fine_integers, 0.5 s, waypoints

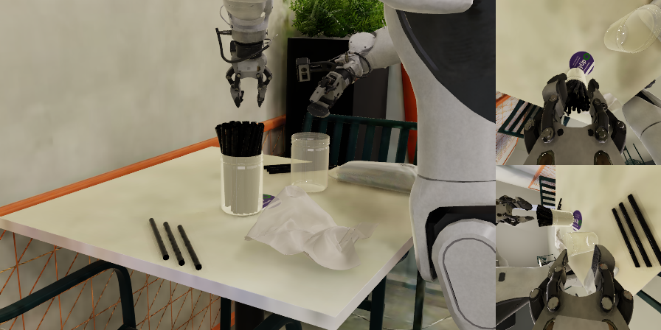R 447 -345 183, 23 82 -53, 20 -57 -80, 46. L 472 -55 234, 13 -23 -96, -87 -50 0, 36. Camera -227 1085 447, 51 -82 -26, -85 -53 0
44688,-34509,18285,-21481,-801,-3711,4615,47204,-5512,23391,25864,-14915,3473,3575

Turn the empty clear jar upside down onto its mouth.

41390,-35424,20649,-19495,1460,-3722,5528,43934,-14249,21089,25593,-15267,3496,3595
